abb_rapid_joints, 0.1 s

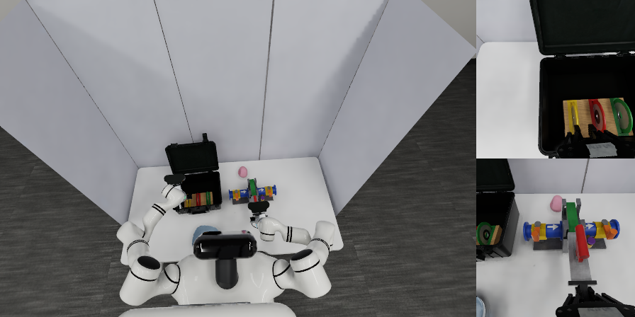R joints 29 99 -147 -109 10 79 77, 336 -142 139, 50 4 -87, 7 -100 0, 14. L joints -42 -98 111 74 147 74 -220, 455 242 149, 37 4 -93, 10 -100 0, 19. Camera -125 -44 1376, 56 -1 -83, -4 -100 -2
T_ROB_R: MoveAbsJ [29.1,98.9,-146.6,-109.3,9.9,79.4,76.8], vmax, fine, tool0;
T_ROB_R: g_MoveTo 14.0;
T_ROB_L: MoveAbsJ [-42.1,-97.9,110.8,73.9,146.8,74.2,-219.9], vmax, fine, tool0;
T_ROB_L: g_MoveTo 19.2;

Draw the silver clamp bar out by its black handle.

T_ROB_R: MoveAbsJ [28.8,99.0,-147.0,-109.9,9.2,79.9,77.3], vmax, fine, tool0;
T_ROB_R: g_MoveTo 0.0;
T_ROB_L: g_MoveTo 19.8;
